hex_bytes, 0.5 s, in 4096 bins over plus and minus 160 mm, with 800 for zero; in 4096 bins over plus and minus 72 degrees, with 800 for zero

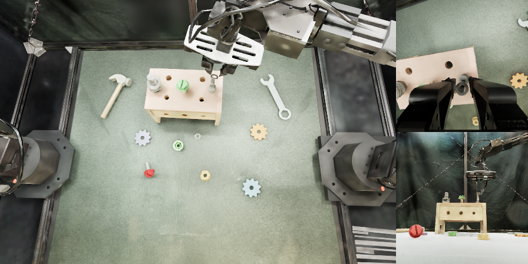R 23 446 264, -10 99 13, 96 13 -25, 17. L -379 384 66, 20 98 -1, 3 1 100, 49. Camera 645, -4 97 25, 100 5 0

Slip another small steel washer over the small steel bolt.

7C27F28178027F77EBD29800800800800800800261
